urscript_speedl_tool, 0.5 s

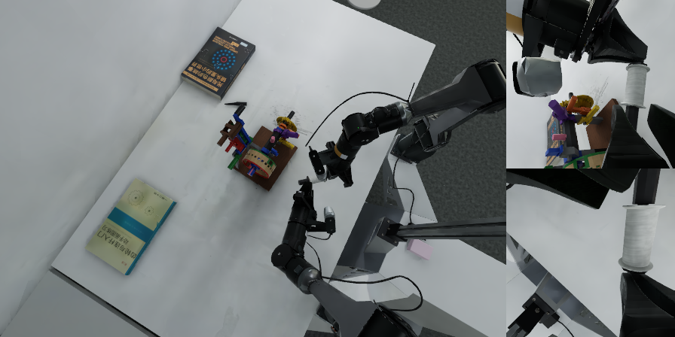R 238 770 184, -2 97 -25, -24 24 94, 8. L 162 742 133, 35 37 86, 26 84 -47, 30. Camera 876, 0 97 26, 100 0 0

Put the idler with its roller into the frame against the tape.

speedl(in_tool([0.027, 0.017, 0.008, -0.28, -0.15, -0.66]), a=5) # right
rq_move(255) # right
speedl(in_tool([-0.028, 0.055, -0.095, -0.04, -0.21, -0.41]), a=5) # left
rq_move(176) # left
